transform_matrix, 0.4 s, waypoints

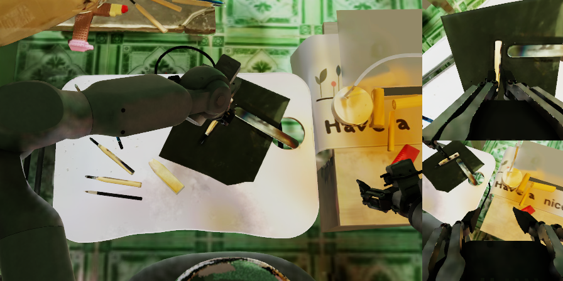R 315 -332 141, 54 21 -82, 35 -94 -1, 69. L 498 -17 16, 15 -10 -98, -58 -82 0, 12. Camera 119 16 1220, 25 -1 -97, -4 -100 0
right matrix: 0.769 0.349 0.536 0.315 0.282 -0.937 0.205 -0.332 0.574 -0.007 -0.819 0.141; gripper: 0.069
left matrix: 0.802 -0.579 0.146 0.498 -0.570 -0.815 -0.105 -0.017 0.179 0.001 -0.984 0.016; gripper: 0.012

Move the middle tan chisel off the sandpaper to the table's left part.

right matrix: 0.766 0.348 0.541 0.315 0.284 -0.938 0.200 -0.332 0.576 0.000 -0.817 0.140; gripper: 0.070
left matrix: 0.800 -0.582 0.148 0.498 -0.573 -0.813 -0.101 -0.017 0.179 -0.004 -0.984 0.025; gripper: 0.000
